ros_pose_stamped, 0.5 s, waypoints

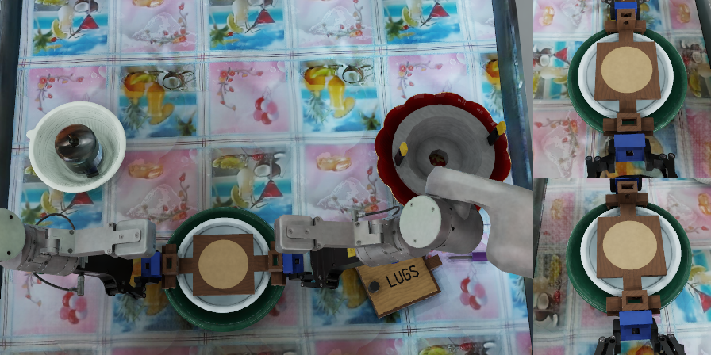R 321 -31 77, 0 62 -79, 100 1 0, 32. L 320 185 80, 1 -61 -79, -100 -2 0, 32. Camera 130 21 1089, 30 -1 -95, -3 -100 0
right_pose: {position: {x: 0.3206, y: -0.0307, z: 0.0771}, orientation: {x: -0.666, y: -0.671, z: -0.232, w: 0.231}}
right_gripper: {position: 0.0319}
left_pose: {position: {x: 0.3198, y: 0.1850, z: 0.0801}, orientation: {x: 0.677, y: -0.661, z: 0.230, w: 0.227}}
left_gripper: {position: 0.0320}

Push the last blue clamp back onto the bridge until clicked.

right_pose: {position: {x: 0.3205, y: -0.0303, z: 0.0772}, orientation: {x: -0.665, y: -0.671, z: -0.232, w: 0.231}}
right_gripper: {position: 0.0479}
left_pose: {position: {x: 0.3189, y: 0.1815, z: 0.0803}, orientation: {x: 0.674, y: -0.665, z: 0.228, w: 0.228}}
left_gripper: {position: 0.0477}
